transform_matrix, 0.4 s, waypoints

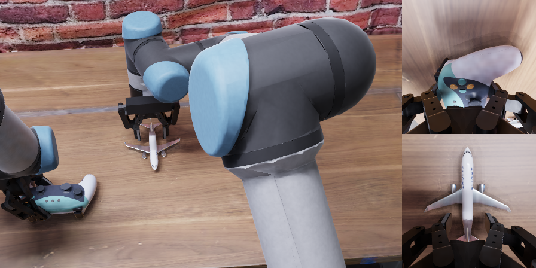R 641 114 30, 0 0 -100, -3 100 0, 50. L 462 333 33, 0 -50 -87, 100 1 0, 64. Camera -193 76 845, 71 -7 -70, -9 -100 0
right matrix: -0.999 -0.033 0.000 0.641 -0.033 0.999 0.003 0.114 0.000 0.003 -1.000 0.030; gripper: 0.050
left matrix: -0.007 1.000 0.000 0.462 0.867 0.006 -0.498 0.333 -0.498 -0.003 -0.867 0.033; gripper: 0.064

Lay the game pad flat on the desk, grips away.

right matrix: -1.000 -0.032 -0.002 0.639 -0.032 0.999 0.003 0.113 0.002 0.003 -1.000 0.025
left matrix: -0.007 1.000 -0.002 0.461 0.867 0.005 -0.497 0.333 -0.497 -0.005 -0.868 0.032; gripper: 0.024
